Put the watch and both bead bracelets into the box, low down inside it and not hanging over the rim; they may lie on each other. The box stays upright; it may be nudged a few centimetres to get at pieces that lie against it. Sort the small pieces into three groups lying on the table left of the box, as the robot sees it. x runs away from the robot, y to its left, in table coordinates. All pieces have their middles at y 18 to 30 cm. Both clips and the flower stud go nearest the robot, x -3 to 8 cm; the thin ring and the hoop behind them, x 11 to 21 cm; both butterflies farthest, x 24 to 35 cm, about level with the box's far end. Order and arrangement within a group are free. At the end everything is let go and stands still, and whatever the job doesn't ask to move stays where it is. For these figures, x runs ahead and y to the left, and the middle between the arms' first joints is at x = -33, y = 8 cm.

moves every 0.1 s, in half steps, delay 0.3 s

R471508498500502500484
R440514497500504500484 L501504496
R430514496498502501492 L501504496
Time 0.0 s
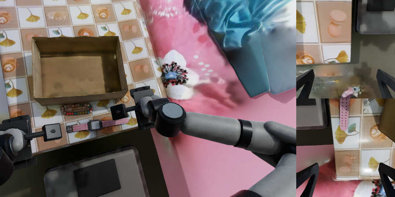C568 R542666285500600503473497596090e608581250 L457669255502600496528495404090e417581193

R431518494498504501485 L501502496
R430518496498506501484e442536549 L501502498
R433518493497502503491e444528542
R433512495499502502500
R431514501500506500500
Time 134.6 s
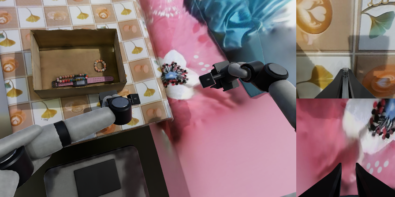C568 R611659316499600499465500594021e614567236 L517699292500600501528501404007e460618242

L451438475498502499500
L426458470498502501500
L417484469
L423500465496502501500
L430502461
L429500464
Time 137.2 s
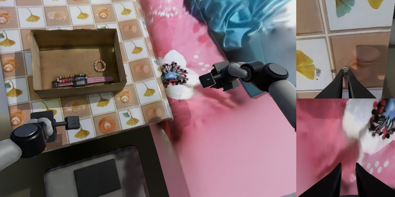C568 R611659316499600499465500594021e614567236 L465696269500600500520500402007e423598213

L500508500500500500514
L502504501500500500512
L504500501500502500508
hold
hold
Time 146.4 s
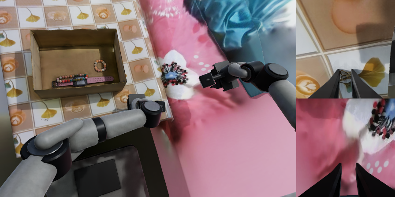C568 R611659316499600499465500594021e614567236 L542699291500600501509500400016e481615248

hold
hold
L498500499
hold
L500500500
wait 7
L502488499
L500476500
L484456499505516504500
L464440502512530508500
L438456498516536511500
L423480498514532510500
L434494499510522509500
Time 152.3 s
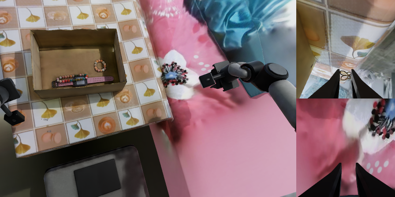C568 R611659316499600499465500594021e614567236 L431688307497583556411523461016e431583223

L517512541
L512526531
L510528528
L515520525
L514514523
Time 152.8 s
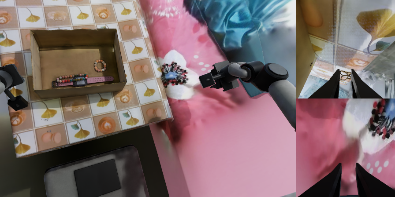C568 R611659316499600499465500594021e614567236 L431690320497583556412524460016e436589230

L513512519
L513510514
L513508512
L510504507
L510506503
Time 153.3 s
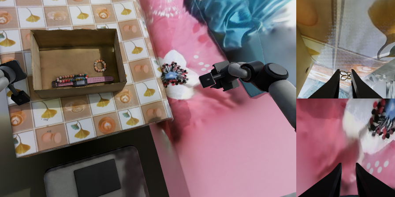C568 R611659316499600499465500594021e614567236 L431694325497583556411524460016e440595235

L508508502
L508512502
L512512501
L512508501500502500514
L510502503500502500512
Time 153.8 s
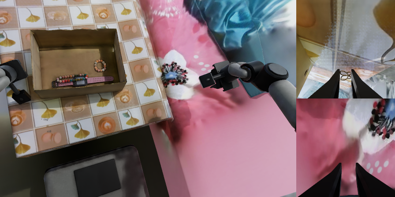C568 R611659316499600499465500594021e614567236 L431695326497583556411524460016e442597236

L508498502500502500508
L508498502
L508498502
L507498504
L506498502
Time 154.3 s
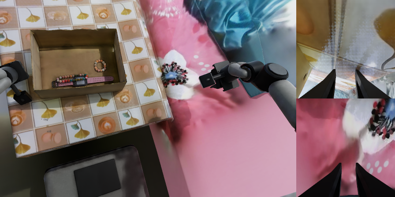C568 R611659316499600499465500594021e614567236 L432697325498583556411524460027e442598236

L506498502
L504498501
hold
hold
hold
L500488500
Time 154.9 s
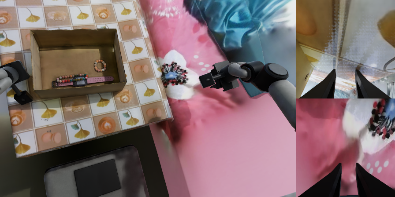C568 R611659316499600499465500594021e614567236 L432697326498583556411524461027e441596235

L500478500
L498468472496502501500
L483466443491500503500
L475468430491498503500
L474476432493496504500
L482486428493498504500
L485496423491500503500
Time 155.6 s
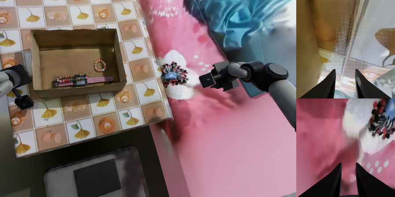C568 R611659316499600499465500594021e614567236 L436691317502585552410524464027e437590231

L483496443493498502500
L490494449495496503500
L503494440495498503500
L510500424491500502500
L497498447493498502500
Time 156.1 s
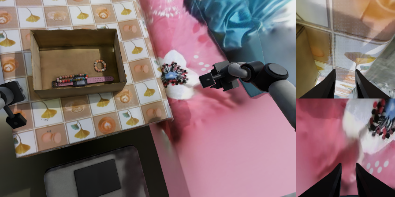C568 R611659316499600499465500594021e614567236 L435689302501588547409521464027e431581222

L511494462494496505500
L537494467494498505500
L557498454491500502500
L532500468494500500500
L535500481493500502500
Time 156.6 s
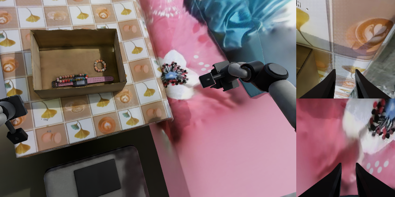C568 R611659316499600499465500594021e614567236 L442689289501591542408518464027e429576217

L543498494493498504500
L570498489491500502500
L556500494494502500500e502506509
L550498500493500502505e503508509
L553500503493498502505
